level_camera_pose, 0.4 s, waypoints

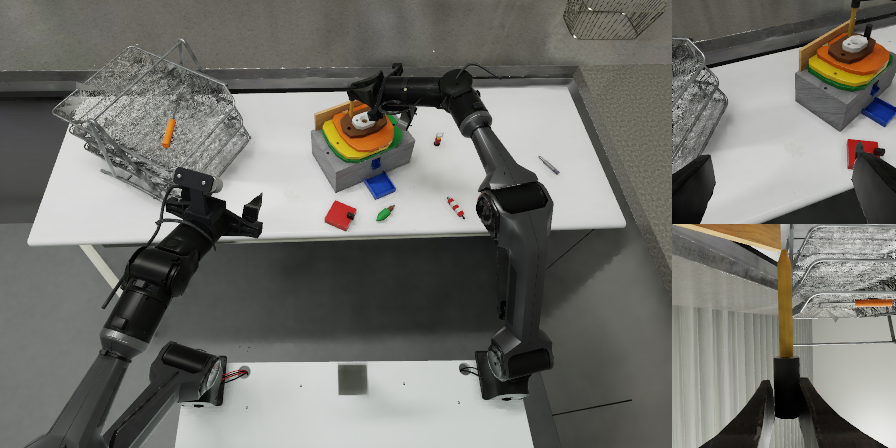R 48 631 674, -86 34 37, -39 0 -92, 13. L -170 601 388, 25 46 85, 96 2 -29, 84. Camera 895, 1 87 49, 100 -1 0
R512658418414534537461500408013 L458650347525546585596502471084

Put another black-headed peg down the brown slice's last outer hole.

R511664419414535536461499408000
